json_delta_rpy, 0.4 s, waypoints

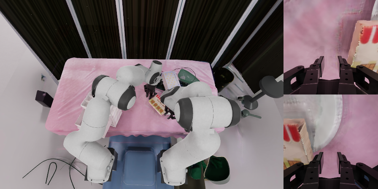R 314 -222 46, -13 28 -95, -77 -63 -8, 25. L 482 -74 38, -32 12 -94, -72 -68 16, 25. Camera -112 -8 1159, 48 -1 -88, 3 -100 2

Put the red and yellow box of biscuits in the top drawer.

{"right": {"position": {"x": 10.0, "y": 7.7, "z": -0.2}, "rotation": {"roll": 0.2, "pitch": -0.3, "yaw": 0.0}, "grip": 0.30}, "left": {"position": {"x": -7.9, "y": -8.1, "z": 0.5}, "rotation": {"roll": 0.1, "pitch": -0.3, "yaw": 0.0}}}
